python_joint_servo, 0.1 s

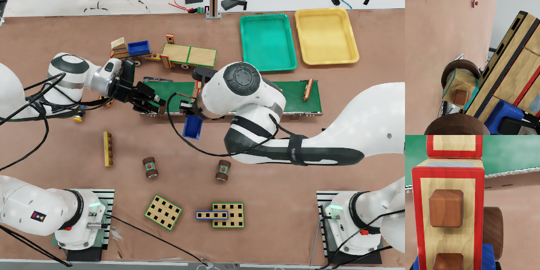R joints 49 4 15 -121 -6 146 76, 285 60 298, 19 32 -93, -10 -93 -35, 53. L joints -19 -3 4 -145 -77 100 38, 324 179 280, -32 -91 -28, 14 -34 93, 52. Camera -22 4 1024, 31 4 -95, 1 -100 -4
right.servo_j([0.857, 0.073, 0.264, -2.104, -0.098, 2.551, 1.328])
right.gripper.move(0.053)
left.servo_j([-0.332, -0.045, 0.070, -2.530, -1.339, 1.744, 0.669])
left.gripper.move(0.052)

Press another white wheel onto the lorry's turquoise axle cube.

right.gripper.move(0.012)
left.servo_j([-0.344, -0.022, 0.047, -2.526, -1.385, 1.764, 0.601])
left.gripper.move(0.012)
